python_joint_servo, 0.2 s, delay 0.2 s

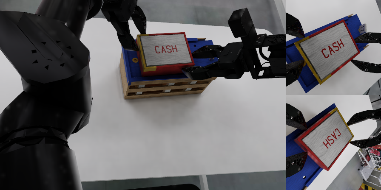R joints -61 -48 60 -108 -67 56 3, 528 -64 166, 42 55 -72, 81 -59 1, 55. L joints -84 12 -89 -23 25 -19 -83, 596 71 172, -13 -48 -86, -90 43 -10, 53. Camera 151 209 735, 43 -20 -88, -10 -98 17
right.servo_j([-1.059, -0.834, 1.047, -1.884, -1.177, 0.974, 0.045])
right.gripper.move(0.055)
left.servo_j([-1.475, 0.215, -1.560, -0.405, 0.428, -0.331, -1.453])
left.gripper.move(0.053)

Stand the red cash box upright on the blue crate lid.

right.servo_j([-1.045, -0.830, 1.056, -1.877, -1.158, 0.943, 0.059])
right.gripper.move(0.052)
left.servo_j([-1.529, 0.135, -2.067, -0.274, 0.908, -0.448, -1.410])
left.gripper.move(0.052)
